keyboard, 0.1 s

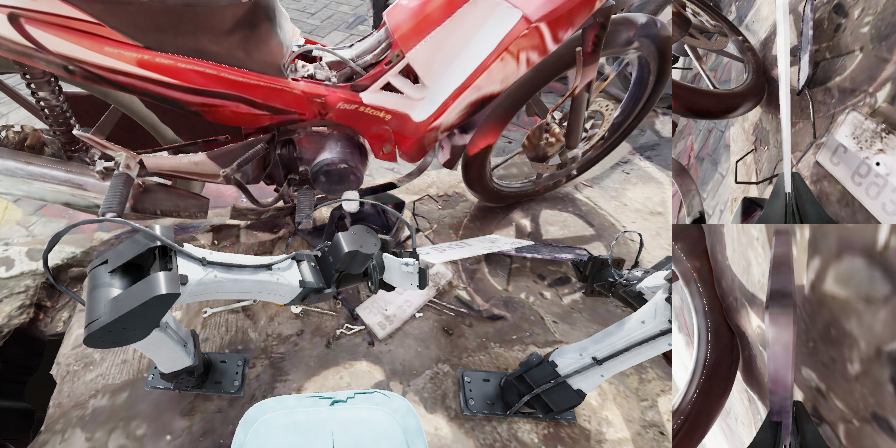R 600 748 362, -2 61 79, -8 79 -61, 6. L 130 569 299, 83 39 40, 3 68 -73, 2. Camera 834, -3 83 56, 100 4 0

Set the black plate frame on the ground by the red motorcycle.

R> x6 L> d1 x2
